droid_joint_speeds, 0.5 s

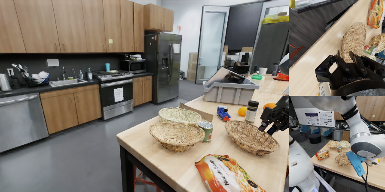R joints -10 -17 -42 -152 21 127 -36, 297 -217 64, 21 43 -88, 39 79 48, 44. Camera 71 502 400, 84 -44 -31, -47 -88 0

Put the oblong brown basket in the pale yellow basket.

[0.01, 0.02, 0.00, -0.01, 0.04, 0.03, -0.02, 0.98]
